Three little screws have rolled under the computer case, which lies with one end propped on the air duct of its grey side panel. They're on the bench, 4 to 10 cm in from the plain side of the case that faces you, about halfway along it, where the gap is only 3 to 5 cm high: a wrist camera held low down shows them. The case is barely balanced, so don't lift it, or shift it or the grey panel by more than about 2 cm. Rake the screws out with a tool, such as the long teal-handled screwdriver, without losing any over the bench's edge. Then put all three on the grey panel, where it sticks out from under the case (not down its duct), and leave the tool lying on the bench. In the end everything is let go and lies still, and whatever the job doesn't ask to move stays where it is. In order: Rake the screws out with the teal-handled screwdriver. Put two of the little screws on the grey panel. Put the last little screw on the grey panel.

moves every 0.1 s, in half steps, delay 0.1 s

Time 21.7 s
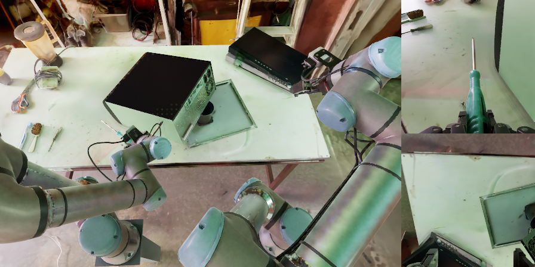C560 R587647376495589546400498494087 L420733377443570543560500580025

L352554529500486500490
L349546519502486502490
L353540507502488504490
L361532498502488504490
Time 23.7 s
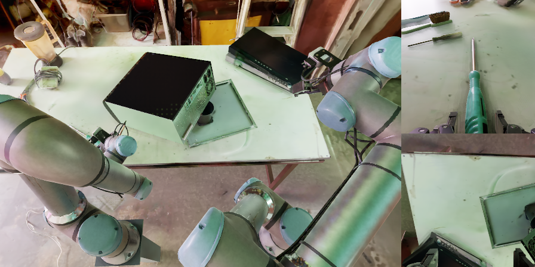C560 R587647376495589546400498494087 L385743379437568538551500586061

L508478499497500494500
L516470498493502489500
L533460493486504480500
L547452491481506472500
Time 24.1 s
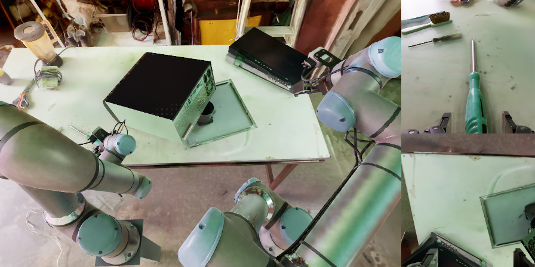C560 R587647376495589546400498494087 L386740379439570536552500586062

L562450486474508463500
L572448483468510457500
L580448482467512452500
L584446480465512450500
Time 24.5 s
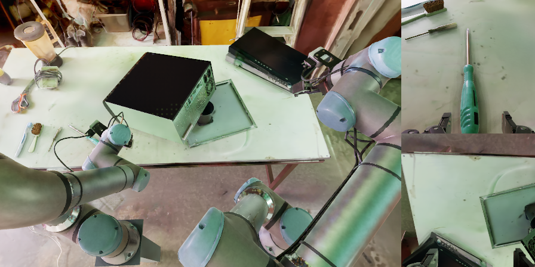C560 R587647376495589546400498494087 L393735377452582530555502584062

L586446481465512448500
L589446479463512448500
L589444479463512446500
L589444479463512446500
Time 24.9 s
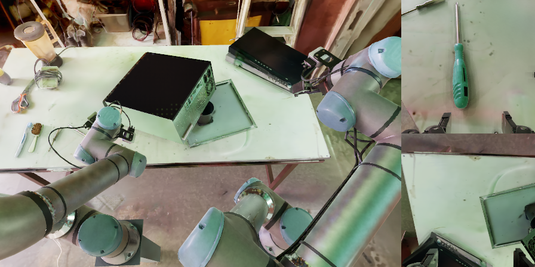C560 R587647376495589546400498494087 L403729375472594518559502581062

L582448482467512450500
L576450484468510455500
L562460488476508463500
L547468491481506472500
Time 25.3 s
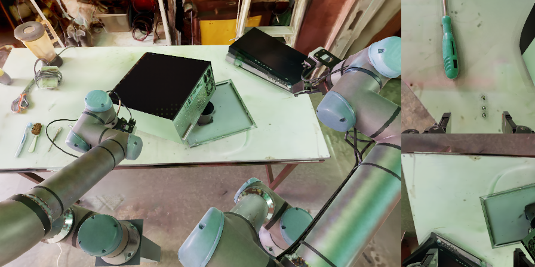C560 R587647376495589546400498494087 L413723372492600505563501578062

L531480493488504483500
L519488496493502489500
L510492497497502494500
L506496499
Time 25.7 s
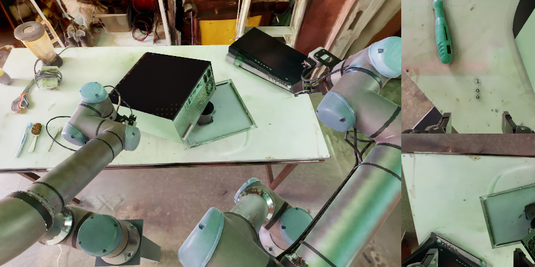C560 R587647376495589546400498494087 L416721372499600500564500576062

L504498500
hold
hold
hold
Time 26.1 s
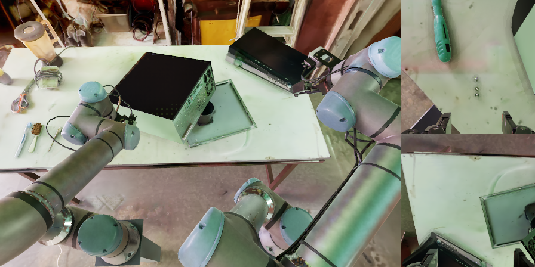C560 R587647376495589546400498494087 L417721371500600500565500576062

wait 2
L500514504
L499552514
L496600522500498500500
L490642523
L486660519500496500500
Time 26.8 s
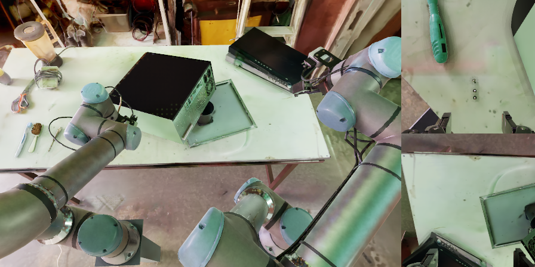C560 R587647376495589546400498494087 L417728374500600500565500576062

L487642511
L489602505
L494564499
L496534498
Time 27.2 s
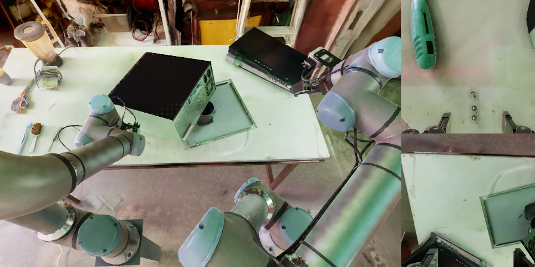C560 R587647376495589546400498494087 L415743375500600500564500577062

L498516498
L498508498
L498504498
hold
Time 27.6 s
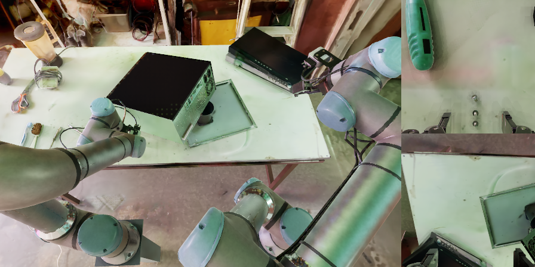C560 R587647376495589546400498494087 L415745375500600500563500577062

hold
hold
hold
hold
L500498500500500500460
